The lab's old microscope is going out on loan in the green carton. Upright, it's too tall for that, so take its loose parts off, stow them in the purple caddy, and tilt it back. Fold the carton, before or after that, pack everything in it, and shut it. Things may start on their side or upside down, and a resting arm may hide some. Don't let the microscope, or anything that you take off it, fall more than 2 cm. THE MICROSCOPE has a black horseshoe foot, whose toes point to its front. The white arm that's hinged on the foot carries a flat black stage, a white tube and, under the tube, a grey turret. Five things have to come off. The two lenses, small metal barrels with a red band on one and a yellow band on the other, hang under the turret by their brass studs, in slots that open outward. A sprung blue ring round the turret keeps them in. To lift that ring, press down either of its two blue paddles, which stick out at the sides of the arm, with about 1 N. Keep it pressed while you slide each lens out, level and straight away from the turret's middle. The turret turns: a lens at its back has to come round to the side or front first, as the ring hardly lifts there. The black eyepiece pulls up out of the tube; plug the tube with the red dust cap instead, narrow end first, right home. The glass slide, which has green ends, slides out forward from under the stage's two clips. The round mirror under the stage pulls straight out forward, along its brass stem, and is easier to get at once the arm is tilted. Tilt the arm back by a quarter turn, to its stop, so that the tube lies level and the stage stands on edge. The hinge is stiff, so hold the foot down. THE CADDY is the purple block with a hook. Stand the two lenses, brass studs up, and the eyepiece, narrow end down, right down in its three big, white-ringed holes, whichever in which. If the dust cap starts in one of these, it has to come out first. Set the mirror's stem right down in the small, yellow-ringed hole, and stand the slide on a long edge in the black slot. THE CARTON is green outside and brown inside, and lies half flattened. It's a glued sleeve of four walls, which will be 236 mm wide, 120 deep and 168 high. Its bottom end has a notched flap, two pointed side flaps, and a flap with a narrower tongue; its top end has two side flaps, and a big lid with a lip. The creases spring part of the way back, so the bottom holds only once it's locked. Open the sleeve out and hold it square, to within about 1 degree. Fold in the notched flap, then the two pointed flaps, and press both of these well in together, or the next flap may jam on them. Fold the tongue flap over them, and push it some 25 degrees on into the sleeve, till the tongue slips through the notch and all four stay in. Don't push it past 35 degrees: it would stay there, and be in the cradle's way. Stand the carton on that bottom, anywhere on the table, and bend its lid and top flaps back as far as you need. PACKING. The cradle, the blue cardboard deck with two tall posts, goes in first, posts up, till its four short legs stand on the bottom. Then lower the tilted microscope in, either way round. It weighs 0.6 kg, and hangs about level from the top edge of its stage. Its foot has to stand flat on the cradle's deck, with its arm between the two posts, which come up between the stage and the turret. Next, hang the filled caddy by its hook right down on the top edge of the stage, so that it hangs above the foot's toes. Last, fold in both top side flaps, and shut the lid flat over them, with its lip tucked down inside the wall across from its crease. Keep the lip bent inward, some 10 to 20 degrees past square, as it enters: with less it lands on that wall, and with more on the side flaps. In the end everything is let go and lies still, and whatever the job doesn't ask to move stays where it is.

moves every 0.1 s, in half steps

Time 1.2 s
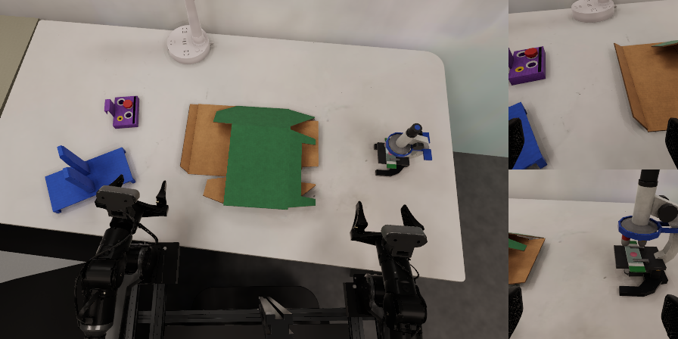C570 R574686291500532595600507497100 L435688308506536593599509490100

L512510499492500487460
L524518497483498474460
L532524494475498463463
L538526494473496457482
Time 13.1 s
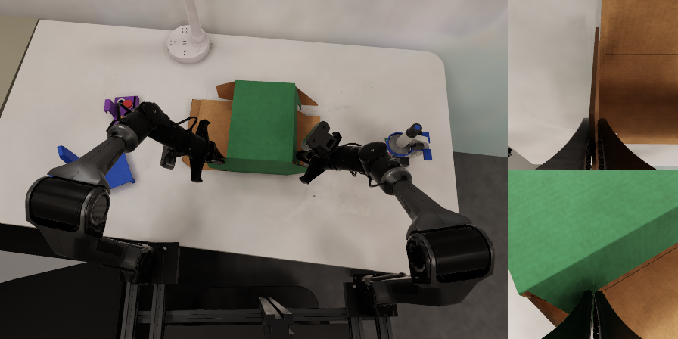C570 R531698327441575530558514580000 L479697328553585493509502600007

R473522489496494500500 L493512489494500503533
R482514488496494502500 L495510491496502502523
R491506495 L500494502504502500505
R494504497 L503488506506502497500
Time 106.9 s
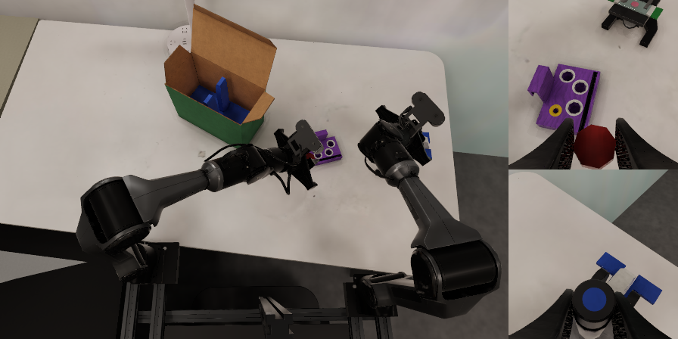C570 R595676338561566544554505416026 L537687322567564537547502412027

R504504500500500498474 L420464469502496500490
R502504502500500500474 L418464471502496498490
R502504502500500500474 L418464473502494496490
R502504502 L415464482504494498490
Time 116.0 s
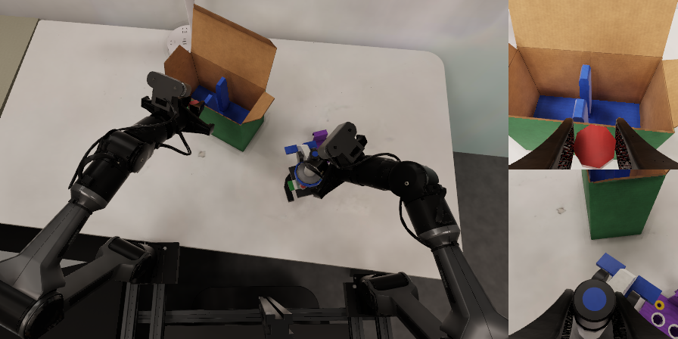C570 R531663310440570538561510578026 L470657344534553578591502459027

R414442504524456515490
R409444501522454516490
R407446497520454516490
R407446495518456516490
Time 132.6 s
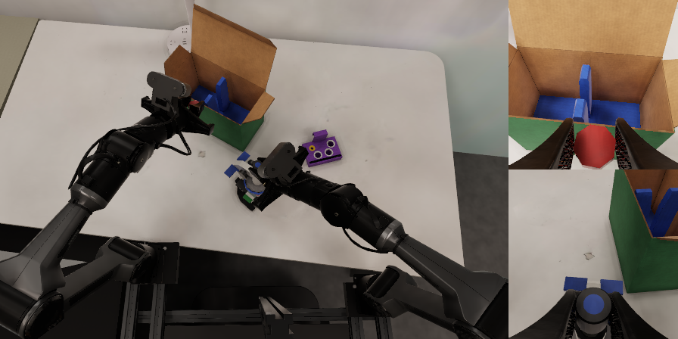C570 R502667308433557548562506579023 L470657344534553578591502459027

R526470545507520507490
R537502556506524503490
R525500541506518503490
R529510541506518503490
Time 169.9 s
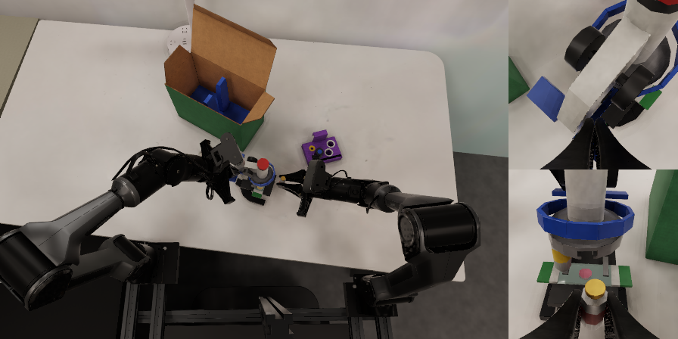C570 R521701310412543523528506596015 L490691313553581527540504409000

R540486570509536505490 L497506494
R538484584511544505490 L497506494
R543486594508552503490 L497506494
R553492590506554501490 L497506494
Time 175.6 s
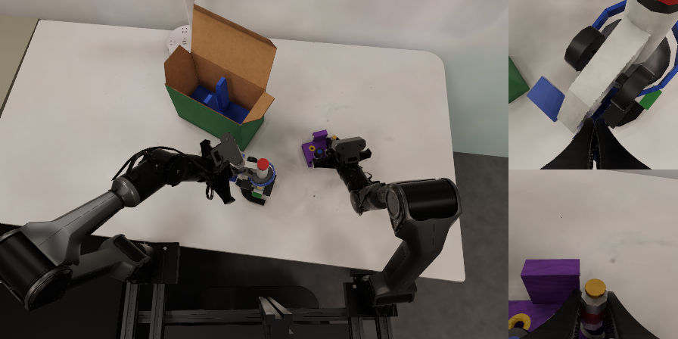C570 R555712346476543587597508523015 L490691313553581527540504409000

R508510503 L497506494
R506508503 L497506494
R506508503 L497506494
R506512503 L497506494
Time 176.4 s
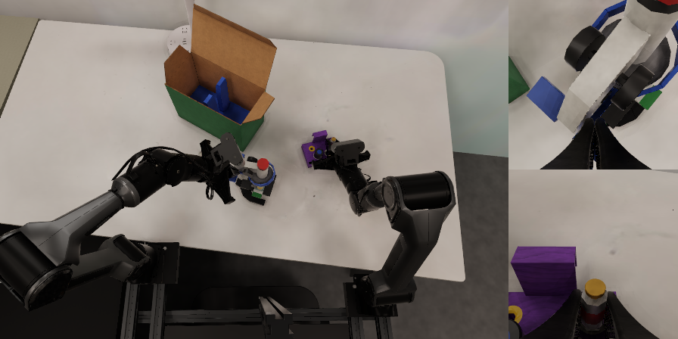C570 R555715346476543587597507523015 L490691313553581527540504409000

R504502504 L497506494
R504500504 L497506494
R504500504 L497506494
R504500504 L497506494
R504500504 L497506494
R504500504 L497506494
R504500504 L497506494
R504500504 L497506494
R504500504 L497506494
L497506494
L497506494
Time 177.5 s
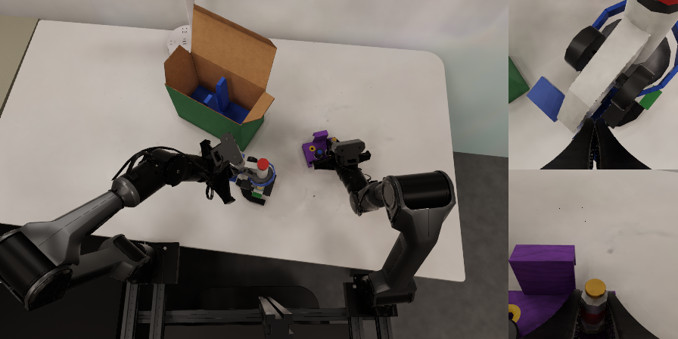C570 R556716346477543587597507522015 L490691313553581527540504409000

L497506494
L497506494
R498498500502500500514 L497506494
R498498500502500500510 L497506494
R498498500502500500507 L497506494
L497506494
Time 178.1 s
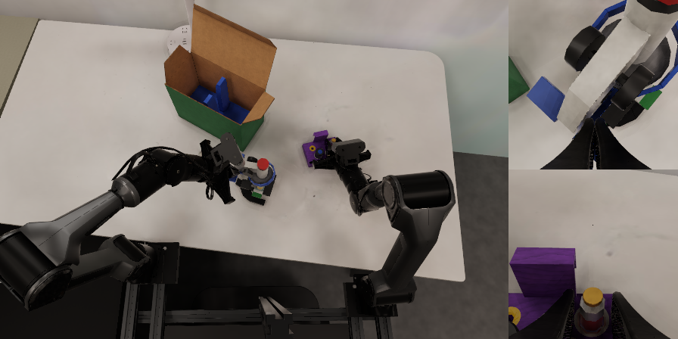C570 R556715346477542587597507523025 L490691313553581527540504409000

L497506494
L497506494
R499472490 L497506494
R500442482 L497506494
R478430464500498498500 L497506494
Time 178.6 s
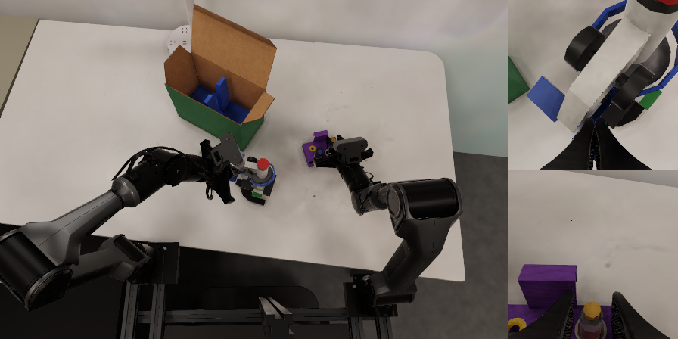C570 R556709346477541588597506523025 L490691313553581527540504409000

R454436449500496496500 L497506494
R436462437497494494500 L497506494
R436482433499494492500 L497506494
R439494431499494492500 L497506494
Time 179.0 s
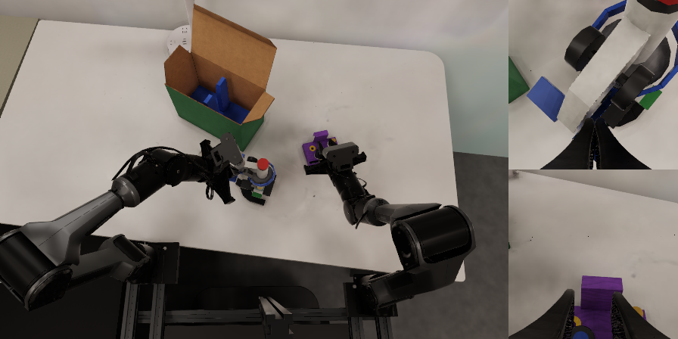C570 R546702337475540588596502527025 L490691313553581527540504409000

R462498452499498494500 L497506494
R470494449501498494500 L497506494
R469492439501496492500 L497506494
R463494424501494490500 L497506494
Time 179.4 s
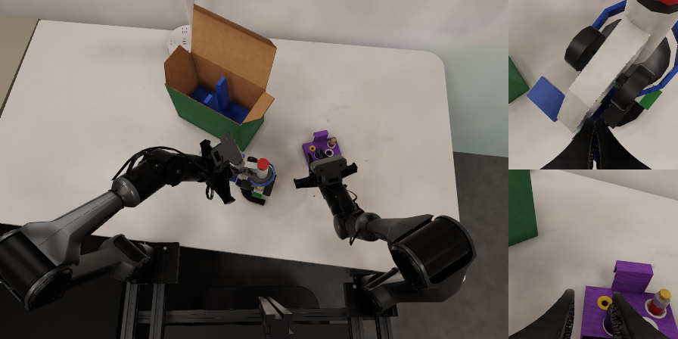C570 R539701328474541587595498530025 L490691313553581527540504409000

R478496446501498492500 L497506494
R489500441501498490500 L497506494
R492500430501496488500 L497506494
R490502415500492484500 L497506494
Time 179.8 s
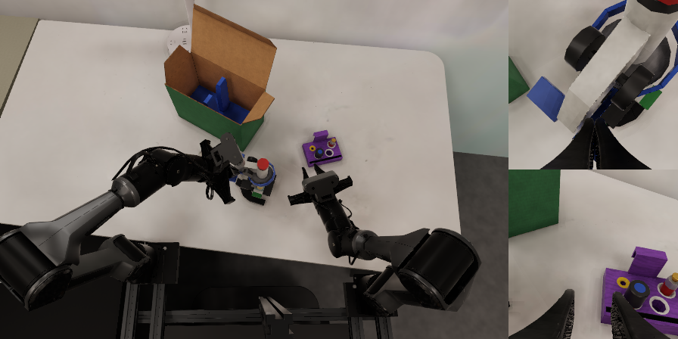C570 R536701317474542587594491533025 L490691313553581527540504409000

R497502440499496490500 L497506494
R480500452498496496500 L497506494
R456496453498492502500 L497506494
R442494449498490502500 L497506494
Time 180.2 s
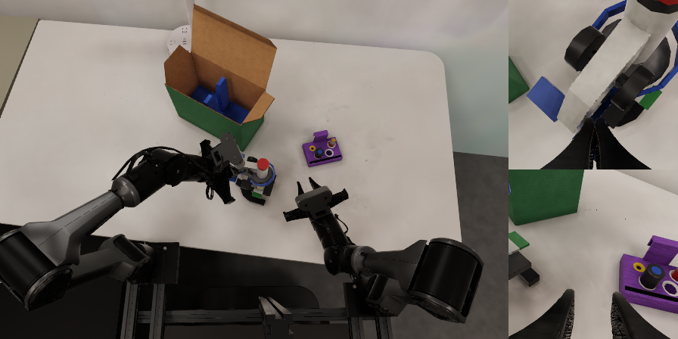C570 R531702308472544585592488536025 L490691313553581527540504409000

R431488462497492508500 L497506494
R422484473496494515500 L497506494
R421486481496494517500 L497506494
R442496485495494511500 L497506494
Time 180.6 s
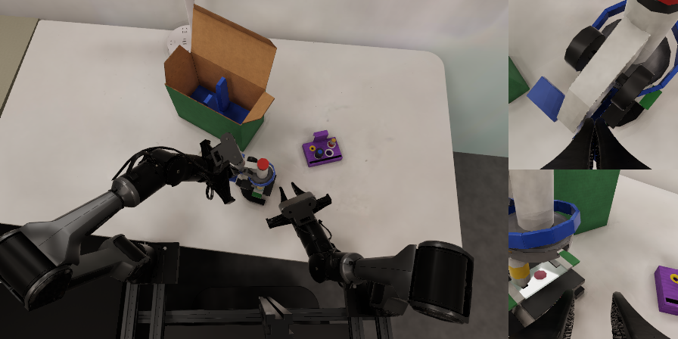C570 R519699304466542584592495540025 L490691313553581527540504409000

R452500484495494509500 L497506494
R458500483495496509500 L497506494
R459500481493496509500 L497506494
R464502484493496509500 L497506494
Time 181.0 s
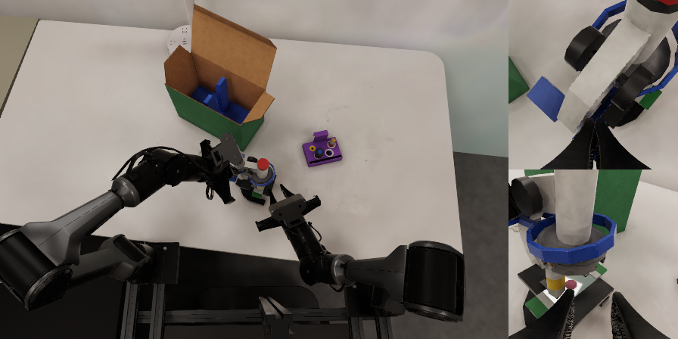C570 R513697303463542583591499542025 L490691313553581527540504409000

R470504485495496507500 L497506494
R474506485495496505500 L497506494
R476504487495496505500 L497506494
R478504488495498505500 L497506494
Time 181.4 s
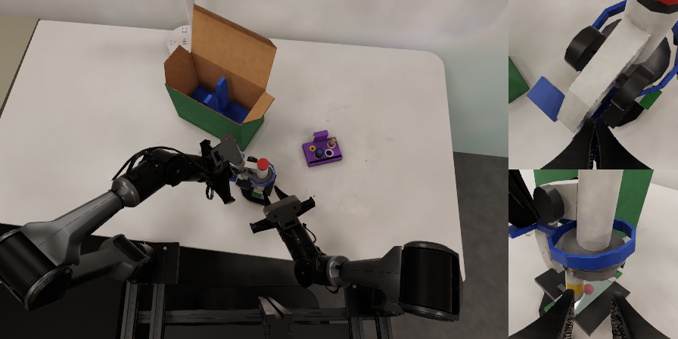C570 R510697301461541582590501543025 L490691313553581527540504409000

R478504488495498505500 L497506494
R480506486495496505500 L497506494
R484506488495496505500 L497506494
R491506491494498503500 L497506494
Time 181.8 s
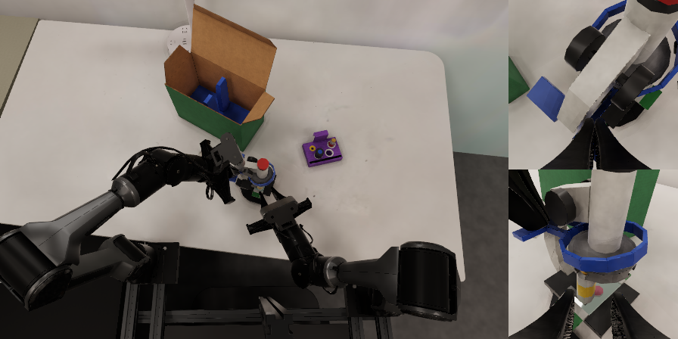C570 R507697301460541582590503543025 L490691313553581527540504409000

R491506493 L497506494
R493506493 L497506494
R493508491 L497506494
R495508491 L497506494
R495508491 L497506494
R495508493 L497506494
R495508493 L497506494
R495508493 L497506494
R495508493 L497506494
R495508493 L497506494
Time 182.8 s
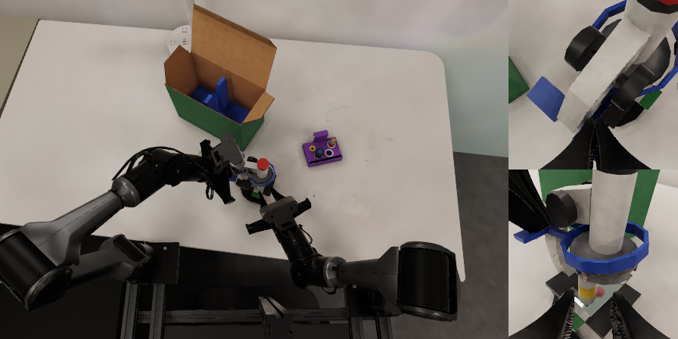C570 R507697301460541582590504543025 L490691313553581527540504409000

R495508493 L497506494
R495506493 L497506494
R495504495 L497506494
R498502498 L497506494
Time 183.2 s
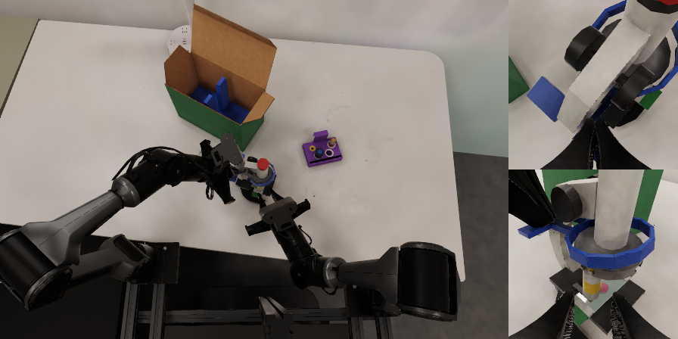C570 R506697300459542581590504544025 L490691313553581527540504409000

L497506494
L497506494
R493506511500500502507 L497506494
R488510520500500502507 L497506494
R487510524 L497506494
R486508522 L497506494
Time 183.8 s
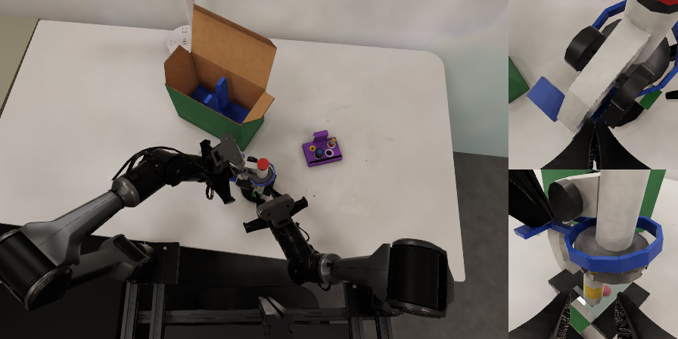C570 R505699302459543581590505543031 L490691313553581527540504409000

R488506520 L497506494
R490506517 L497506494
R490506517 L497506494
R493504513 L497506494
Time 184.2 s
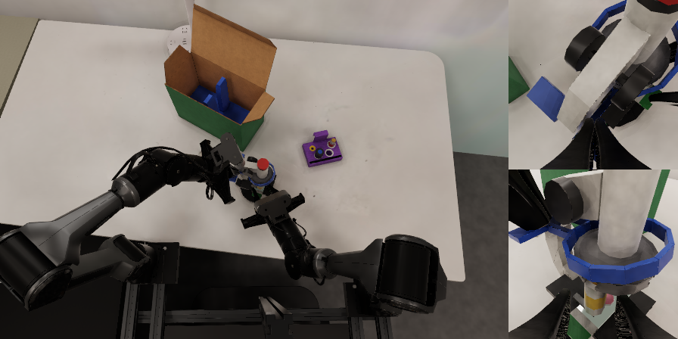C570 R504700305459543581590505543031 L490691313553581527540504409000

R493502513 L497506494
R493502513 L497506494
R495502511 L497506494
R497500506 L497506494
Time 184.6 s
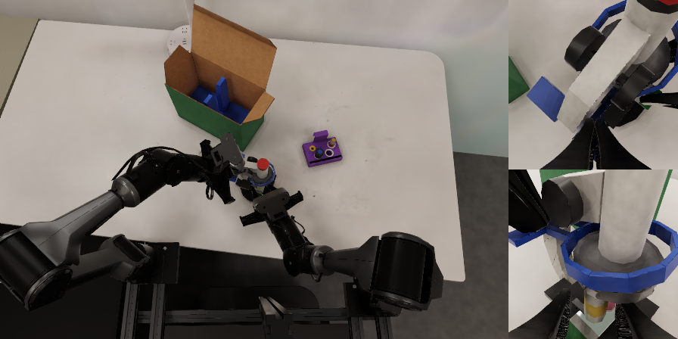C570 R503701306459543581590505544031 L490691313553581527540504409000

R498500504 L497506494
R498498504 L497506494
R498498502502498502468 L497506494
R498498502502498500468 L497506494
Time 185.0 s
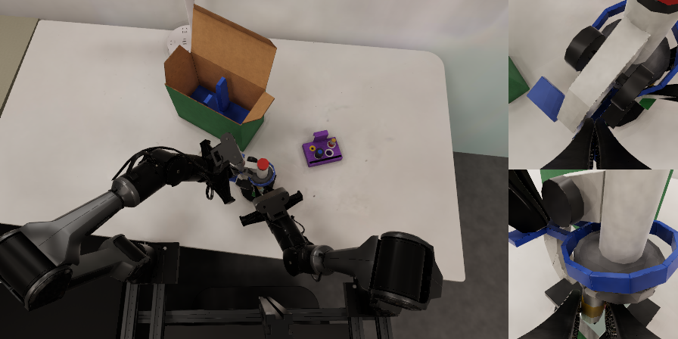C570 R503701306458543580590505544017 L490691313553581527540504409000

R498498502500498500483 L497506494
R500498502502498500485 L497506494
R500498502502498500485 L497506494
R500498502502498500485 L497506494
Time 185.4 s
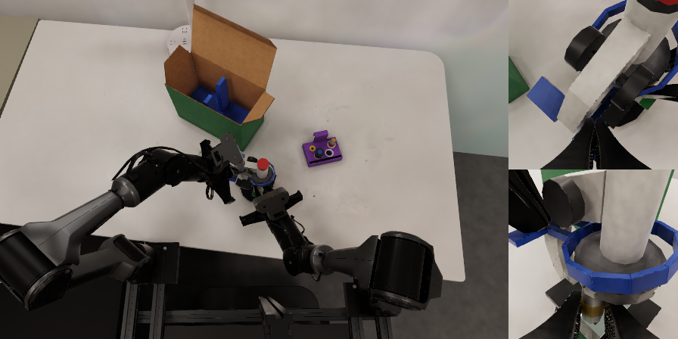C570 R503701306458542580590505544016 L490691313553581527540504409000

L497506494
L497506494
L497506494
L497506494
L497506494
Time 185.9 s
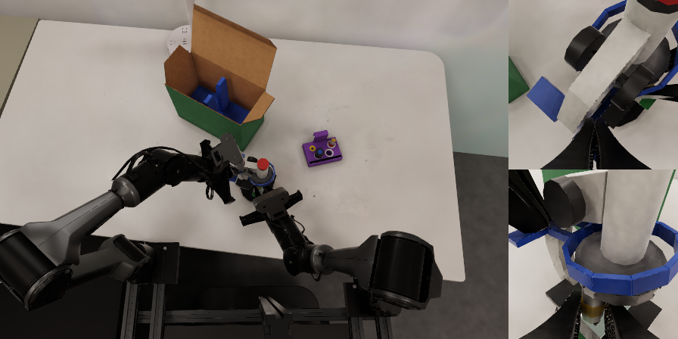C570 R502701306458542580589505545015 L490691313553581527540504409000

L497506494
L497506494
L497506494
R499498492 L497506494
R498500484 L497506494
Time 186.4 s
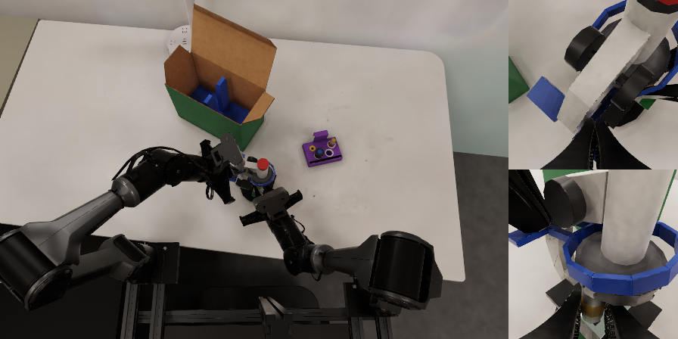C570 R502701306457542580589505545015 L490691313553581527540504409000

R496500470 L497506494
R495500460 L497506494
R515492456496504504490 L497506494
R535484458493506509490 L497506494
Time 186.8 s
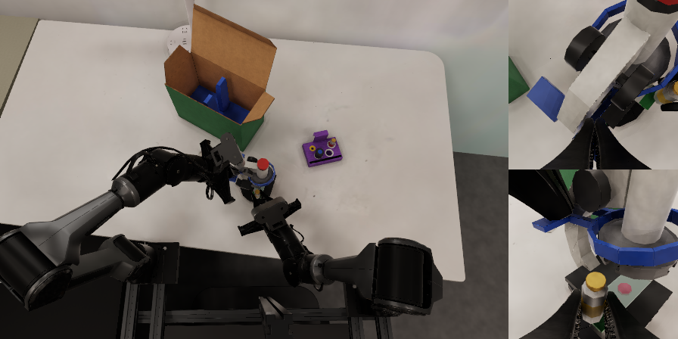C570 R502701299456542579589507546015 L490691313553581527540504409000

R563478474490508515490 L497506494
R579474491488508522490 L497506494
R586476498485508524490 L497506494
R560486499488506518490 L497506494
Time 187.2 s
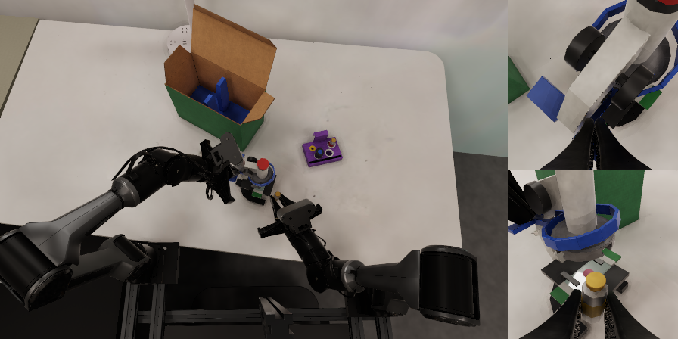C570 R514696297455542579589518541015 L490691313553581527540504409000

R545484519495502513490 L497506494
R541476541503502512490 L497506494
R545472553508500513490 L497506494
R532474563511498507490 L497506494
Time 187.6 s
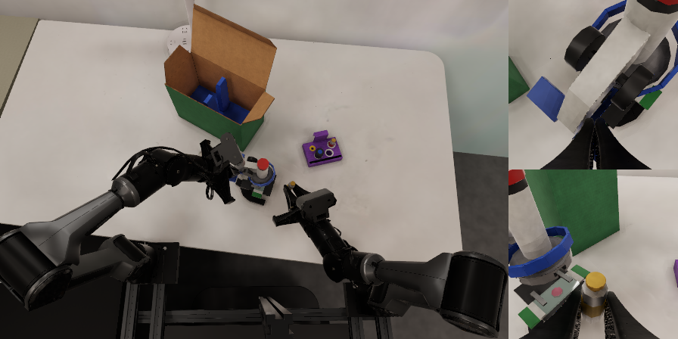C570 R522693305455538581589523539015 L490691313553581527540504409000

R518478570512496499490 L497506494
R509480577515496494490 L497506494
R503488556511496495490 L497506494
R511496555507496493490 L497506494
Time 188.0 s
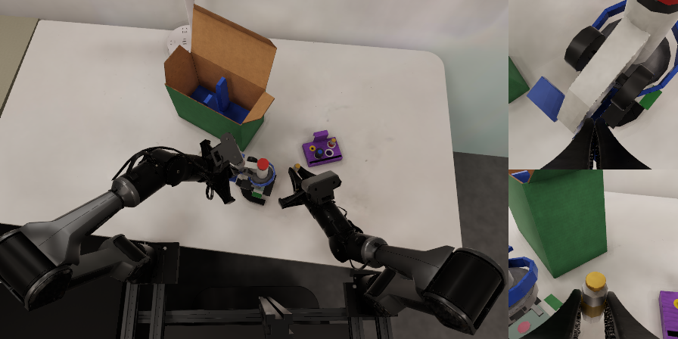C570 R525691315454534582589518542015 L490691313553581527540504409000

R526498563507496491490 L497506494
R535500576509496489490 L497506494
R522502554505496491490 L497506494
R530508547503496492490 L497506494
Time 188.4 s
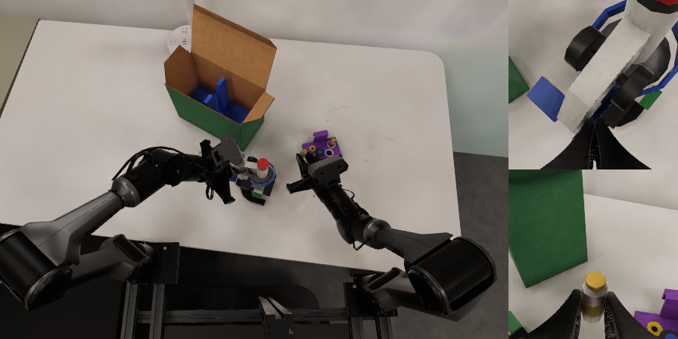C570 R531692325455534583589512544015 L490691313553581527540504409000

R544514549501496490490 L497506494
R557518556499498490490 L497506494
R539510542499496492490 L497506494
R544514533499496492490 L497506494
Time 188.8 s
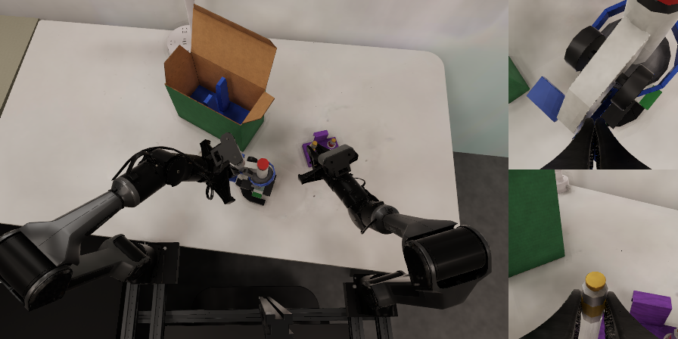C570 R539695332455537581589508545015 L490691313553581527540504409000

R556520532497498490490 L497506494
R568526534495498491490 L497506494
R549516526497498492490 L497506494
R541520519497498494490 L497506494
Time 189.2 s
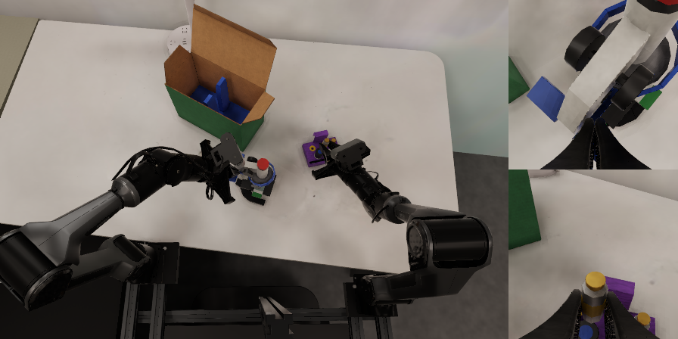C570 R548700336456542579588505547015 L490691313553581527540504409000

R534524514 L497506494
R536524516498502498490 L497506494
R530518515500500498490 L497506494
R520506514 L497506494
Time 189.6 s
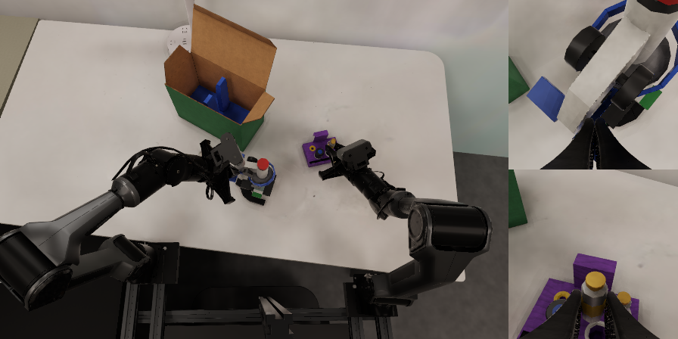C570 R554705337457546578589505546015 L490691313553581527540504409000

R509506511 L497506494
R503508510 L497506494
R503510510 L497506494
R503510510 L497506494
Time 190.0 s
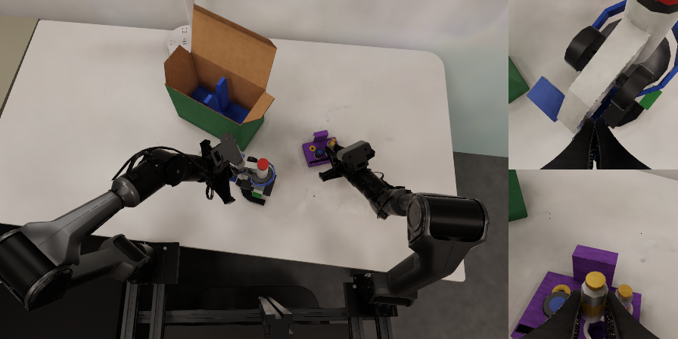C570 R553708337455546577588505548015 L490691313553581527540504409000

R505510509 L497506494
R507510509 L497506494
R507508509 L497506494
R507502509 L497506494
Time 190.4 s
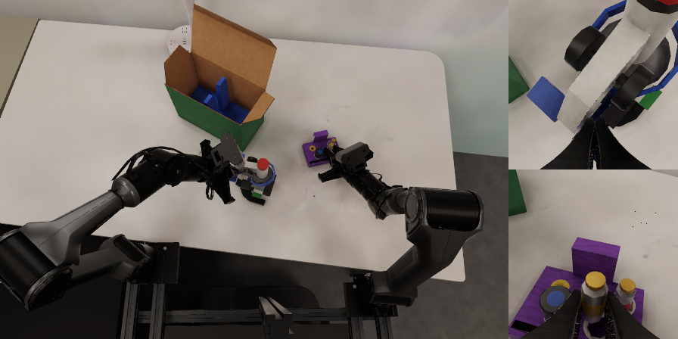C570 R553710337455545577588505548015 L490691313553581527540504409000

R507498507 L497506494
R507494507 L497506494
R507494507 L497506494
R507496507 L497506494
R507494507 L497506494
R507494507 L497506494
R507494507 L497506494
R507496507 L497506494
R507496507 L497506494
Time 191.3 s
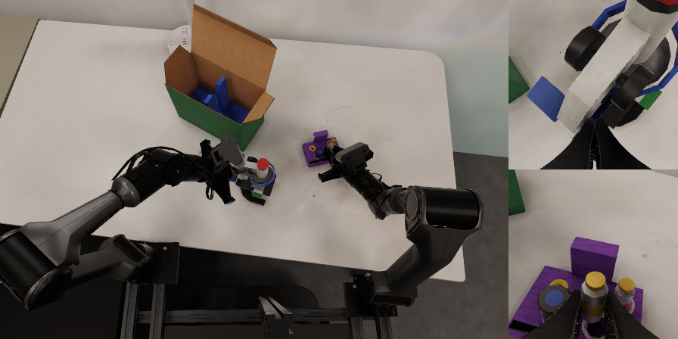C570 R554710337455545577588505548015 L490691313553581527540504409000

R505496505 L497506494
R505496505 L497506494
R505496505 L497506494
R502496504 L497506494
R504496504 L497506494
R504496504 L497506494
R505496505 L497506494
R503496506 L497506494
R504496504 L497506494
R504496504 L497506494
R503496506 L497506494
R502496504 L497506494
R504496504 L497506494
R502496504 L497506494
R502496504 L497506494
R506502503 L497478494
R508506503 L497452494
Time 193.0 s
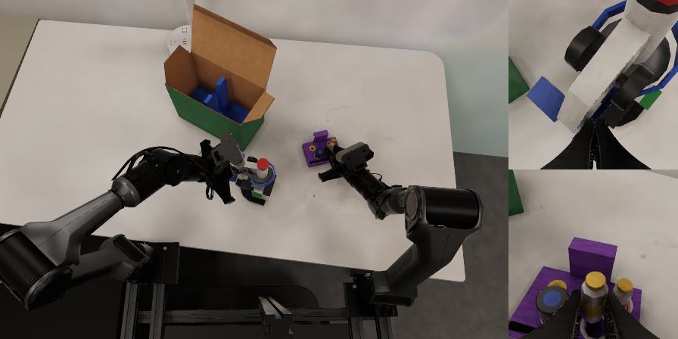C570 R554711338456545578588505547015 L489690313552581526540504408000

R510510503502504500490 L495428495502500500500
R510510501 L496408498509500495500
R508508501 L495410507527500487540
R506508501 L493416513538502479540
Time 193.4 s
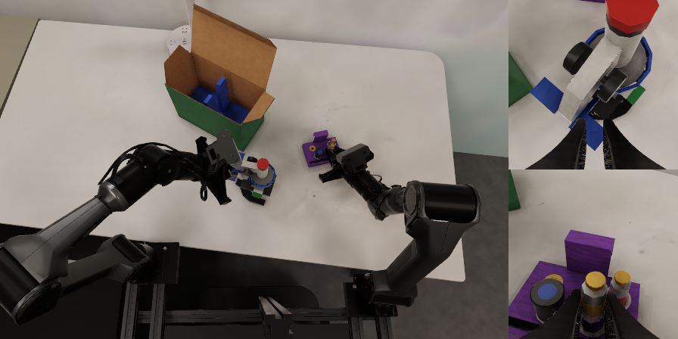C570 R555712338456545578588505547015 L488681310554580528539506408020

R506508501 L488432516546500476540
R504506502 L484444518550500476540
R504506502 L488446520549496472540
R504506502 L494442519549492468538
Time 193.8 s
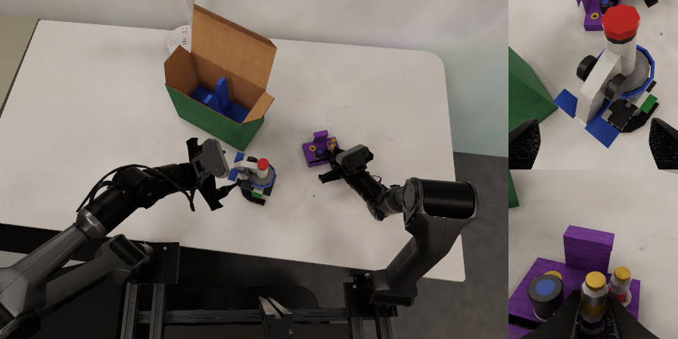C570 R555714338456544578588505547015 L486677311562565543538523410083

R504510502 L514436518541488459522
R504514502 L534432516533486452508
R504510502 L552430512520484447500
R504504502 L562432511512484446500
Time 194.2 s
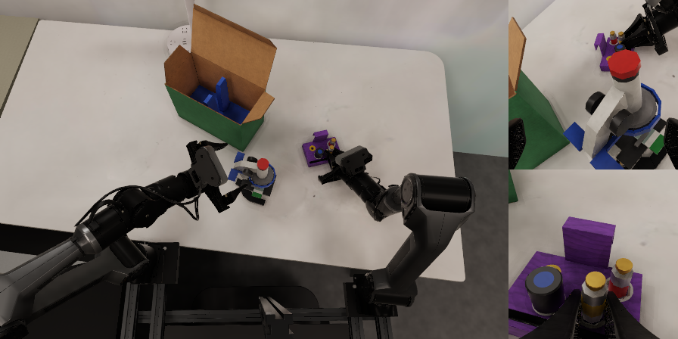C570 R555715338456545578588505547015 L491672311572544554547526416097

R504500502 L566436510504480445500
R504498502 L568444512498478448500
R504498502 L548468516493468457500
R504500502 L528490519488458465500
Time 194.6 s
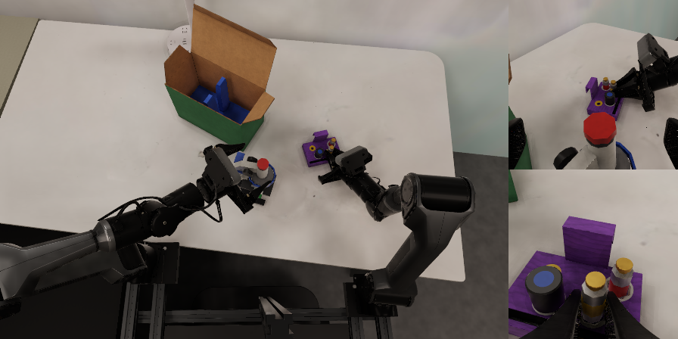C570 R555715338456545578588505547015 L503669310575528560560509420097

R504500502 L500512518489452477500
R504498502 L482528516490448487500
R504498502 L477536529495452495500
R504500502 L482532536498460496500
